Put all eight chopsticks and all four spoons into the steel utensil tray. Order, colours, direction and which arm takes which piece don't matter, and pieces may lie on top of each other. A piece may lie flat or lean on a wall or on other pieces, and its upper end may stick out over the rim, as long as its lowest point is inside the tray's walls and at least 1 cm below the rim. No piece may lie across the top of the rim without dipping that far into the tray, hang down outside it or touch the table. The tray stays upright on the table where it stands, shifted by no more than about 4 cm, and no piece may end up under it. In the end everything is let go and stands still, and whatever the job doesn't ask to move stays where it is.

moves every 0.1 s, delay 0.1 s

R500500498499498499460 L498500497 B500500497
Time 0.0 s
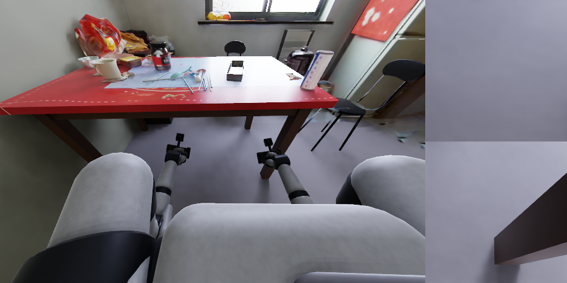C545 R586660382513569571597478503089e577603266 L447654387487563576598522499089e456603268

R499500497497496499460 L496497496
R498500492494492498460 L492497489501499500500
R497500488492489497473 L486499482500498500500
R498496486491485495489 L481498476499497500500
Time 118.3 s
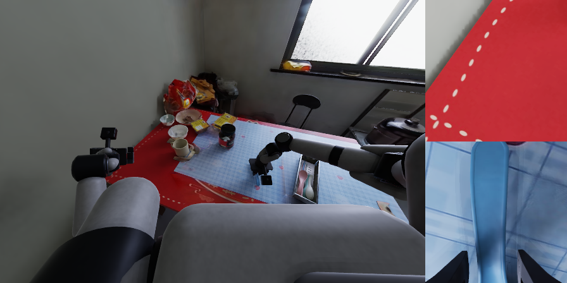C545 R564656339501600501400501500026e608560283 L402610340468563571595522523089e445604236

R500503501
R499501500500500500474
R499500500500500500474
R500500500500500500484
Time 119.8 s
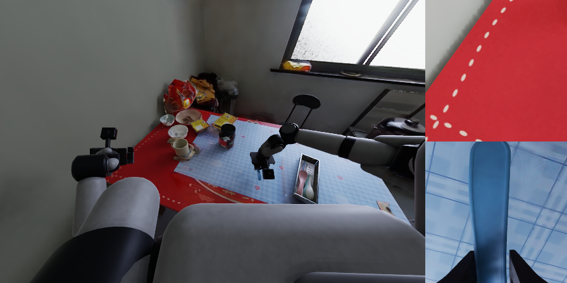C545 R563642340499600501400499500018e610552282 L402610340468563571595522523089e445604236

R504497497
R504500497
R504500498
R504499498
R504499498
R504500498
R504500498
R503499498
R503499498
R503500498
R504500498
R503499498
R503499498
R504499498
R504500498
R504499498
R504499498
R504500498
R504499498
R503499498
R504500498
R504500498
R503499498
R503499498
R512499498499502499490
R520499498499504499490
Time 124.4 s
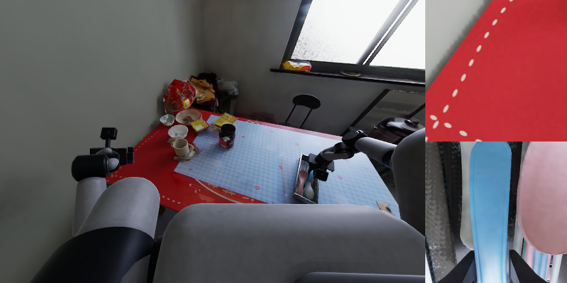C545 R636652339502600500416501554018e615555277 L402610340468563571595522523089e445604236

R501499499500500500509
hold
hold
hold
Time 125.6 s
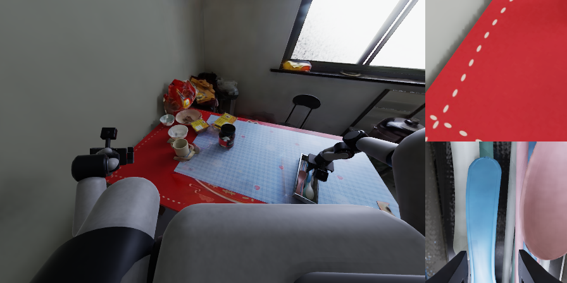C545 R633646337499600498416500554027e617549274 L402610340468563571595522523089e445604236

R517438494501506498500
R522439483500511498500
R534453468500517497500
R540465461500522497500
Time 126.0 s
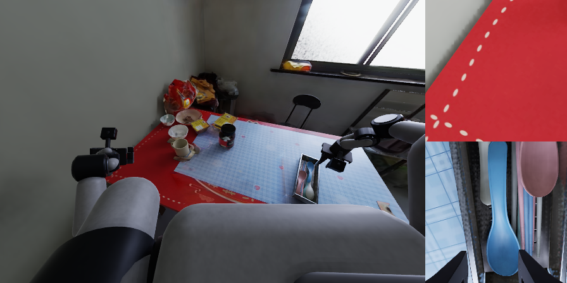C545 R638624332498600500424498565027e621534266 L402610340468563571595522523089e445604236

R536481463499519497500
R528492471499515497500
R511498487500507499500
R503498496
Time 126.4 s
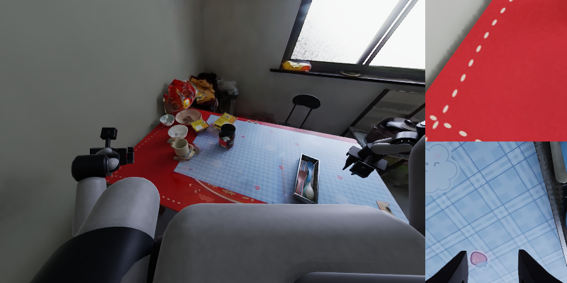C545 R650620319501600499440502580027e623525257 L402610340468563571595522523089e445604236

R500498501
R499498502
R499498502
R499498502
R500498502
R500498501
R500498501
hold
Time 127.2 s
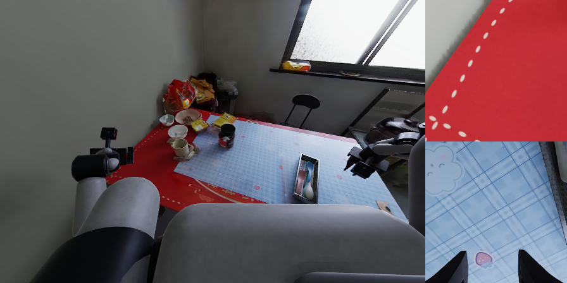C545 R649620320501600499439501579027e623524257 L402610340468563571595522523089e445604236

hold
hold
hold
hold
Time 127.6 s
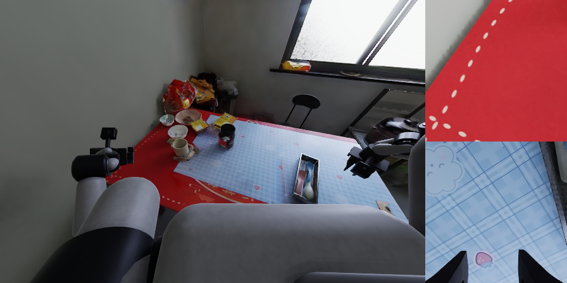C545 R649620320501600499439501579027e623524257 L402610340468563571595522523089e445604236

hold
hold
hold
hold
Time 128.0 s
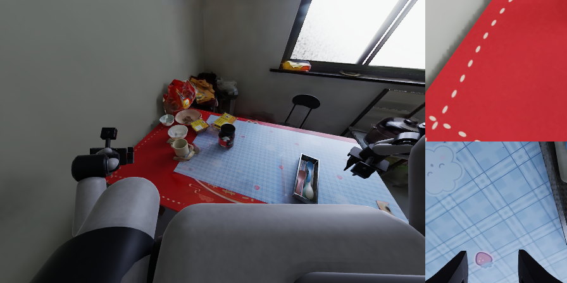C545 R649620320501600499439501579027e623524257 L402610340468563571595522523089e445604236

hold
hold
hold
hold
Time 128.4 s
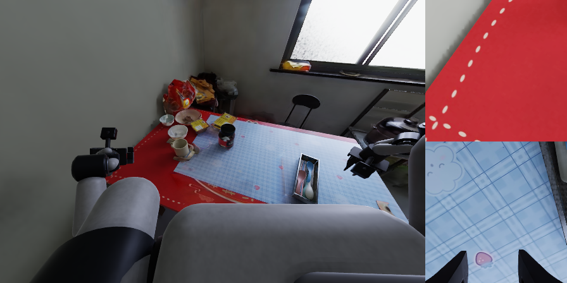C545 R649620320501600499439501579027e623524257 L402610340468563571595522523089e445604236

done
